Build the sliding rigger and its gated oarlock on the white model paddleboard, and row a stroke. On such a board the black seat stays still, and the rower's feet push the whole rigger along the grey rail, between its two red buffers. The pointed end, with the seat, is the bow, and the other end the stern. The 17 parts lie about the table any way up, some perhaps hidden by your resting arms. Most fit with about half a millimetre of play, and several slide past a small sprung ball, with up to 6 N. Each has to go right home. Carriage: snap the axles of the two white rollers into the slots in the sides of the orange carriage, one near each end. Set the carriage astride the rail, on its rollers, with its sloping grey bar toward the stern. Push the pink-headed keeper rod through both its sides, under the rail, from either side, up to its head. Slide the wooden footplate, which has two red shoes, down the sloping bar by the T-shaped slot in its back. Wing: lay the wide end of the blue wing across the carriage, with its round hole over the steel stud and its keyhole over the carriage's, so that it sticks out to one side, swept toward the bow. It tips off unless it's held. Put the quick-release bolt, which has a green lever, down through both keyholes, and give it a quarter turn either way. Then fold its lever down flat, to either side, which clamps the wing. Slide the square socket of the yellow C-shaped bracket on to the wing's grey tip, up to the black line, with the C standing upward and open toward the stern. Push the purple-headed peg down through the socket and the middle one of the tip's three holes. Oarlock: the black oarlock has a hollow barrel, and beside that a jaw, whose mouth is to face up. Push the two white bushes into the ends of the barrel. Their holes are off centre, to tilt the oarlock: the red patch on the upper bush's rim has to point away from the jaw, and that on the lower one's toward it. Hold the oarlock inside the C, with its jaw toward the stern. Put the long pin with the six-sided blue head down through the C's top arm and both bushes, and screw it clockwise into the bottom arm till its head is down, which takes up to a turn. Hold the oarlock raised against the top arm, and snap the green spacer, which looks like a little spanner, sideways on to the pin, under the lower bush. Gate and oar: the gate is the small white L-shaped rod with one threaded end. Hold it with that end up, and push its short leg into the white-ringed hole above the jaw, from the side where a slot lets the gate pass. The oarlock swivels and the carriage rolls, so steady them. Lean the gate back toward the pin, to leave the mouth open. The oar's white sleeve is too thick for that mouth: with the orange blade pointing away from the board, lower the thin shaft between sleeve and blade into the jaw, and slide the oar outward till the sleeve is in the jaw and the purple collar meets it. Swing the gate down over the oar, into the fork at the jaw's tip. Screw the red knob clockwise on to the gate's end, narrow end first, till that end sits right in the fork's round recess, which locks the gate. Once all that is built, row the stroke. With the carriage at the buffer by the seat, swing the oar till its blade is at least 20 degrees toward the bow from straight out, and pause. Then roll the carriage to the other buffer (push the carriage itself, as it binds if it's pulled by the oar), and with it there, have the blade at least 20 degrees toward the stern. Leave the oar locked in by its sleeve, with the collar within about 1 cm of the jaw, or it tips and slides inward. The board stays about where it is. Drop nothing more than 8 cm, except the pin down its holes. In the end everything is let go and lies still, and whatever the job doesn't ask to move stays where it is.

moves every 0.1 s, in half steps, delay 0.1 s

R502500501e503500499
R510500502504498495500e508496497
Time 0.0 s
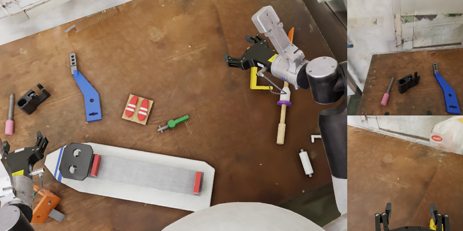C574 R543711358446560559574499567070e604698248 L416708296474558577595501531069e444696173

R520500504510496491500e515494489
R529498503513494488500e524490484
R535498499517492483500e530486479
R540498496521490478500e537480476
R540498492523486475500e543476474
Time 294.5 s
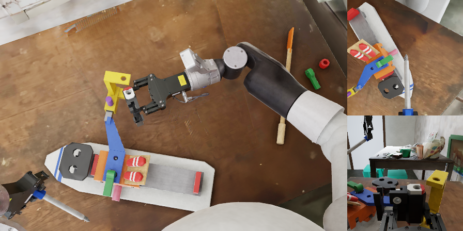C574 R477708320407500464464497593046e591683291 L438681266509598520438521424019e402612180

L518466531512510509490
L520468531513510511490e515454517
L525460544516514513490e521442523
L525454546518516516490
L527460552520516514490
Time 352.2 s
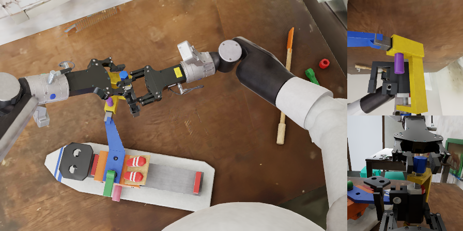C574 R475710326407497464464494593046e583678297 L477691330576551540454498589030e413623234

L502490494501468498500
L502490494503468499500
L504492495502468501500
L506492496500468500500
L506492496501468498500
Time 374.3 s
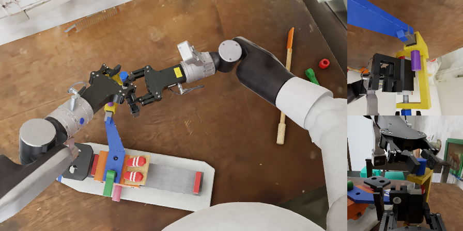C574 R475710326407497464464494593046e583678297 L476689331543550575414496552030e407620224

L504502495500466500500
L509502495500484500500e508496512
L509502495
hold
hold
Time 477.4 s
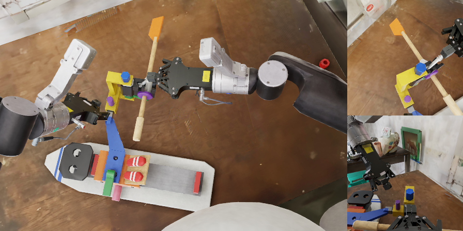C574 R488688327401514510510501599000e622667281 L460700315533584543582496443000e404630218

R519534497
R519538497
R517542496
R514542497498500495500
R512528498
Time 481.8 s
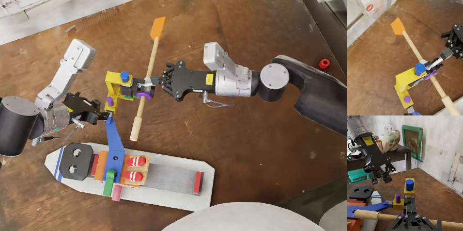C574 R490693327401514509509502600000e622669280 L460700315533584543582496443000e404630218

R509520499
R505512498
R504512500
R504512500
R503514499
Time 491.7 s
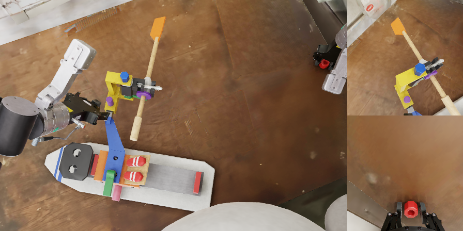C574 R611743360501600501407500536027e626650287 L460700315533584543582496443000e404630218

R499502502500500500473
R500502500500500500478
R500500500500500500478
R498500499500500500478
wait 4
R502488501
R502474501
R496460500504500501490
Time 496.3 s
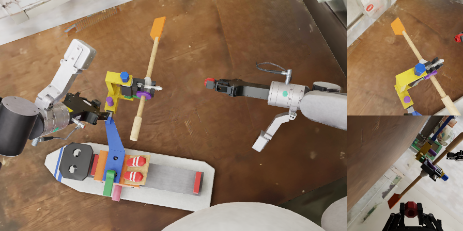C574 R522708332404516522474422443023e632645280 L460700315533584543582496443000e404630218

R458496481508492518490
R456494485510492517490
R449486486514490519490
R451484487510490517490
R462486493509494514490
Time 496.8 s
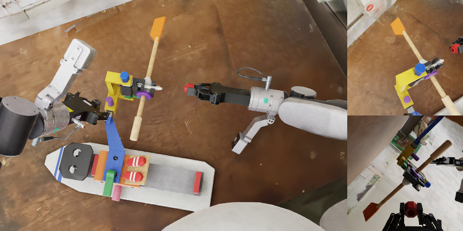C574 R511706327401500515491425435023e628657281 L460700315533584543582496443000e404630218

R467490496506496511490
R472492495505496509490
R477494498506496507490
R483494500504498506490
R489496500
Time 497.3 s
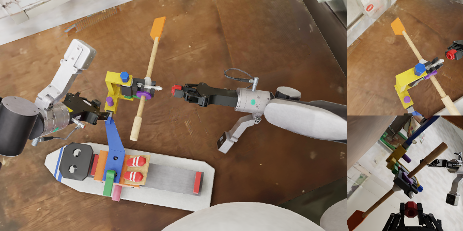C574 R503704325401490511500428431023e623664282 L460700315533584543582496443000e404630218

R489498500
R488498502
R486498503
R486498503502498501490
R490498503
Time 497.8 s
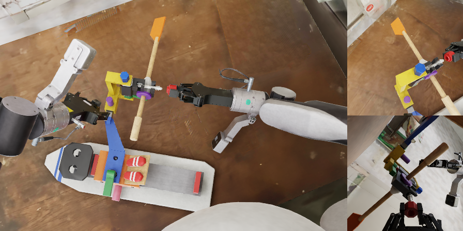C574 R501704325401490510500428430023e622666283 L460700315533584543582496443000e404630218

R495498502
hold
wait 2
R500502500499500497490
R500502500
R497498501
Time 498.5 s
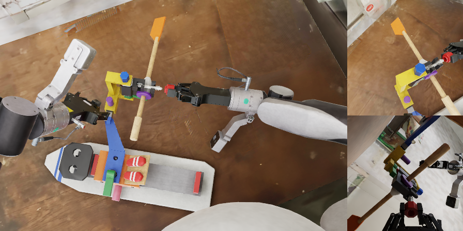C574 R500704326401490510500428430023e621666283 L460700315533584543582496443000e404630218

R493498502
R493498502
R494498500
R494498500
R494498500
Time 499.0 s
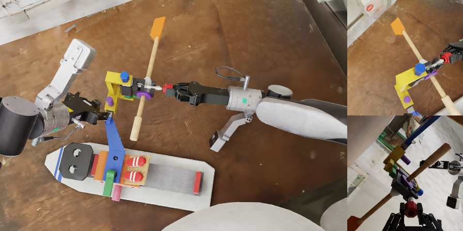C574 R499704326401490510500428430023e621667283 L460700315533584543582496443000e404630218

R492498499
R492498499
R493498502
R493498502
R493500502
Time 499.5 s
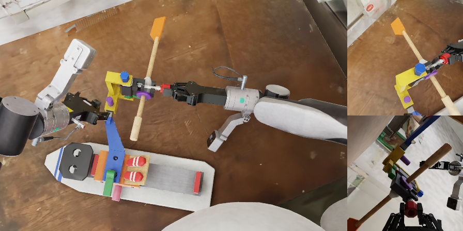C574 R497703326401490510500428430023e620667284 L460700315533584543582496443000e404630218

R495500502
R495500502
R493500502
R493500502
R495500502
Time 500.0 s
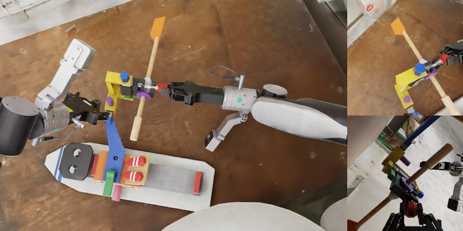C574 R495703326401490510500428430023e619668284 L460700315533584543582496443000e404630218

R497500501
R497500501
R496500500
R496498500
R496498500
R496498500
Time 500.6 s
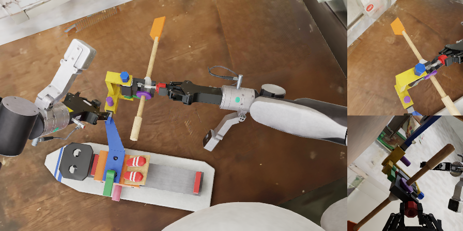C574 R495703326401490510500428430023e619668284 L460700315533584543582496443000e404630218

hold
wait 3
R498500499471498502505
R498498499443494503500
R500496500436492505500
R501496503438494505500
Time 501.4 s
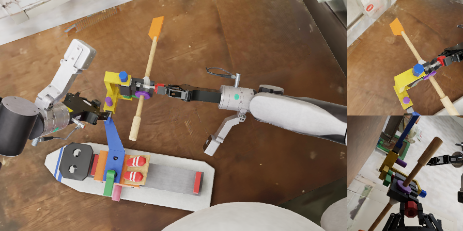C574 R494703326401491509503411454023e619669284 L460700315533584543582496443000e404630218

R501498503438494505500
R501498503438494505500
R500498504436494505500
R500498504436494505500
R502498505438494505500
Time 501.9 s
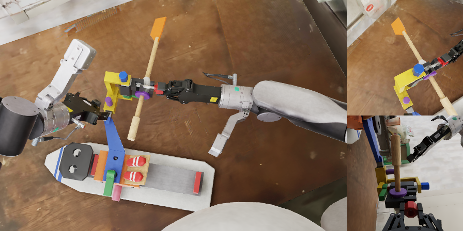C574 R494702326401492508509402515023e619669284 L460700315533584543582496443000e404630218

R500498504437494507500e498510495
R500500504438494505500e497510497
R501502503436494505500
R501502503436494505500
R501500503438494505500
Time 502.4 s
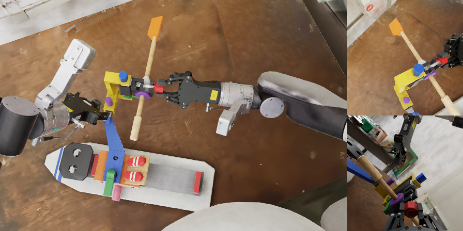C574 R493702326401491507512434574023e618669285 L460700315533584543582496443000e404630218

R503500503438494505500
R503502503438494505500
R500502504438494505500
R500502504437492503500
R501502503436492505500
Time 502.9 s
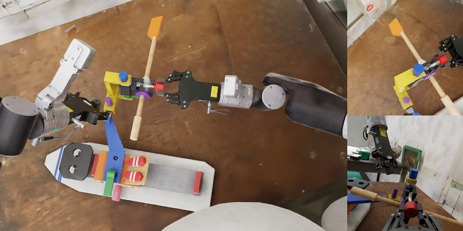C574 R493702327401490507509484598023e617668287 L460700315533584543582496443000e404630218

R502500505438494505500e502512490
R501504503438494505500e501514487
R501504503435494507500
R499504502436494505500
R501502503436494505500
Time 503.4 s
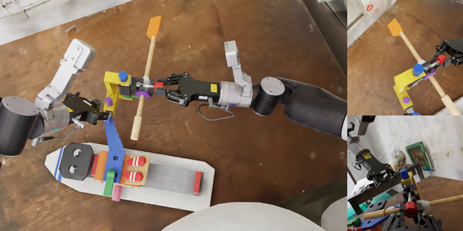C574 R493702327401489507501544590023e617670286 L460700315533584543582496443000e404630218

R501502498436492505500
R500502500436494505500
R500502500435494507500e501514487
R499502497435492507500e499516487
R502504501435494507500
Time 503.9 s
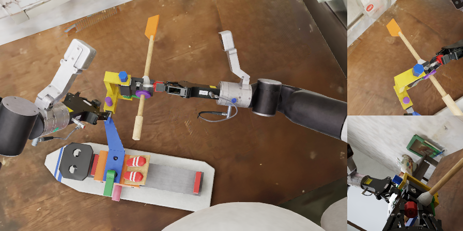C574 R493702327401488507493588547023e617671284 L460700315533584543582496443000e404630218

R501506503436494505500
R501506503436494505500
R502504501436494505500
R500504500436494505500
R500504500436494505500e496548451
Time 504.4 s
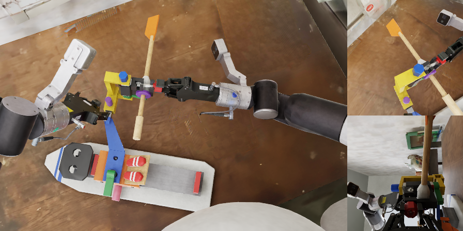C574 R493702328401488509486597480023e616673282 L460700315533584543582496443000e404630218

R501504498464496503500e496548451
R507504498490502505500
R504504501
hold
hold
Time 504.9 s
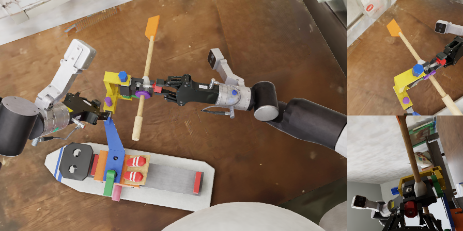C574 R493703327401487509485593465023e616678278 L460700315533584543582496443000e404630218

hold
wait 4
R502500501498500499514
R502500501498500499510
R501500498501500498506
hold
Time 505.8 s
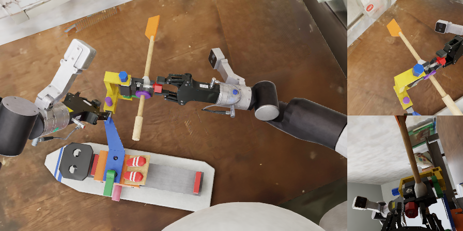C574 R493703328401488510485592465032e616678277 L460700315533584543582496443000e404630218

hold
hold
R499500497515500500500
R498500499529502497500
R499498504533504498500
R497496501532504500500e495516485
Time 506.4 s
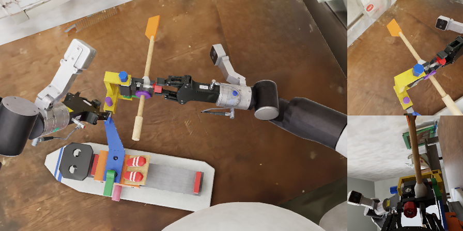C574 R493703328401488509487598483032e616679277 L460700315533584543582496443000e404630218

R499498502546506497500e494518483
R501498503562508496500
R500496500566508496500
R499496497566506496500
R500496496537502499500
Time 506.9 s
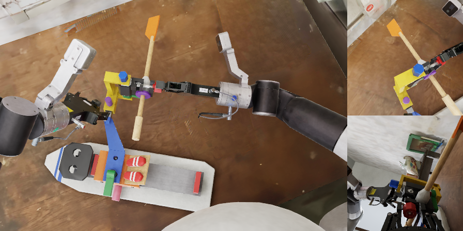C574 R493703328401488508492592538032e615681275 L460700315533584543582496443000e404630218

R498496499506500500500
hold
hold
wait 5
R500500500500502500500
R501502498
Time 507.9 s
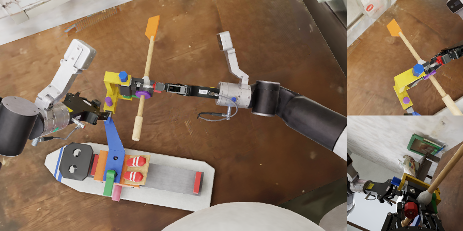C574 R493702328401488508492591541032e615681275 L460700315533584543582496443000e404630218

R501502498501502498495
R503502499501502498495
R502500501500500500490
R502502501500500500490
R501500503500500500490
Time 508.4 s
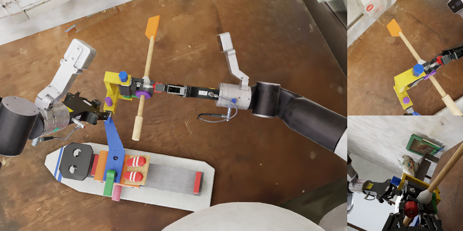C574 R493702327401488509493591541023e616680275 L460700315533584543582496443000e404630218

R502500501500500500490
R502500501500500500495
R502500501500502500495
R499500502499502502495
R500500500499500502505
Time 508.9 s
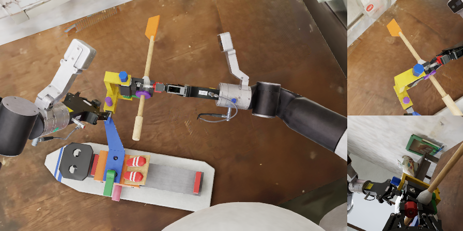C574 R493702327401488509493591541023e616680275 L460700315533584543582496443000e404630218

R499502502471496503500
R499502502442494505500
R501502503433494506500
R500502500433494506500
R501502498433492506500
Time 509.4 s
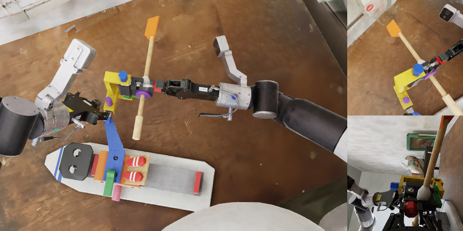C574 R493702328401489510488599494024e615681274 L460700315533584543582496443000e404630218

R500504496432492508505e492518482
R499504497464496505500e492518482
R501502498490500503500
hold
hold
